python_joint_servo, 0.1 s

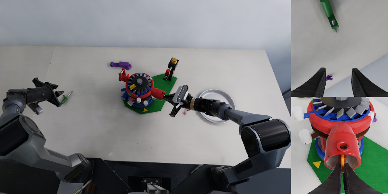R joints 11 102 -40 -71 -43 35, 327 -57 130, 38 78 -49, 91 -42 2, 3. L joints 43 100 -56 -49 43 -56, 342 468 133, 59 -17 -79, 62 73 30, 33. Camera -17 24 871, 42 2 -91, 5 -100 0
right.servo_j([0.195, 1.786, -0.705, -1.245, -0.754, 0.616])
right.gripper.move(0.003)
left.servo_j([0.745, 1.747, -0.985, -0.863, 0.746, -0.980])
left.gripper.move(0.033)

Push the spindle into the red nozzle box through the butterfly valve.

right.gripper.move(0.000)
left.servo_j([0.918, 1.958, -0.980, -1.034, 0.795, -0.922])
left.gripper.move(0.032)
